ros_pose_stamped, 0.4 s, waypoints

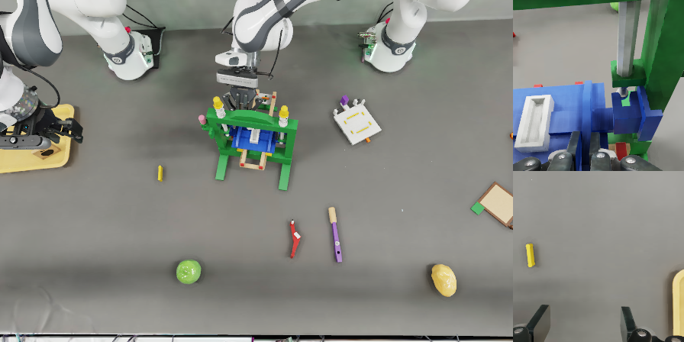R 468 -514 303, 0 0 -100, -1 -100 0, 60. L 353 -46 165, 71 -12 -69, -19 -98 -3, 9. Camera 827 39 1061, -32 -4 -95, 0 100 -4
right_pose: {position: {x: 0.4682, y: -0.5140, z: 0.3034}, orientation: {x: 1.000, y: -0.003, z: 0.002, w: 0.001}}
right_gripper: {position: 0.0600}
left_pose: {position: {x: 0.3529, y: -0.0459, z: 0.1646}, orientation: {x: 0.915, y: -0.095, z: 0.392, w: 0.022}}
left_gripper: {position: 0.0090}

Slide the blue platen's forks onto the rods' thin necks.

right_pose: {position: {x: 0.4681, y: -0.5140, z: 0.3035}, orientation: {x: 1.000, y: -0.002, z: 0.002, w: 0.001}}
right_gripper: {position: 0.0605}
left_pose: {position: {x: 0.3648, y: -0.0473, z: 0.1635}, orientation: {x: 0.915, y: -0.093, z: 0.391, w: 0.022}}
left_gripper: {position: 0.0004}
